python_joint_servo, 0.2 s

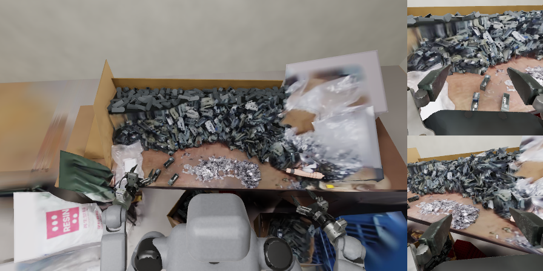R joints -138 58 96 117 62 0 -48, 293 -445 243, 88 38 -27, 39 -92 -2, 88. L joints 96 -60 -71 -134 -39 33 23, 424 342 253, 94 -23 -27, -25 -97 -3, 88. Camera -104 38 1316, 57 0 -82, 0 -100 1
right.servo_j([-2.405, 1.018, 1.672, 2.045, 1.077, -0.002, -0.833])
right.gripper.move(0.088)
left.servo_j([1.679, -1.045, -1.247, -2.347, -0.683, 0.572, 0.398])
left.gripper.move(0.088)

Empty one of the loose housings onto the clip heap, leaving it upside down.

left.servo_j([1.682, -1.045, -1.243, -2.343, -0.678, 0.565, 0.400])
left.gripper.move(0.084)
